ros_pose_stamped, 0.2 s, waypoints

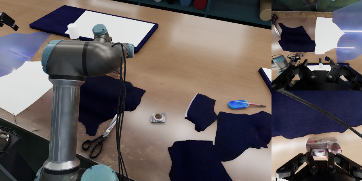R 729 52 59, 30 -5 -95, 17 98 0, 54. L 369 373 424, 48 0 -88, 0 100 0, 87. Camera -174 -508 862, 65 29 -70, 41 -91 0
right_pose: {position: {x: 0.7293, y: 0.0522, z: 0.0591}, orientation: {x: 0.087, y: 0.984, z: -0.013, w: 0.156}}
right_gripper: {position: 0.0544}
left_pose: {position: {x: 0.3692, y: 0.3732, z: 0.4239}, orientation: {x: -0.002, y: 0.968, z: -0.002, w: 0.249}}
left_gripper: {position: 0.0870}

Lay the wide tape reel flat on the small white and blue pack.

right_pose: {position: {x: 0.7288, y: 0.0511, z: 0.0561}, orientation: {x: 0.087, y: 0.984, z: -0.014, w: 0.155}}
right_gripper: {position: 0.0546}
left_gripper: {position: 0.0876}
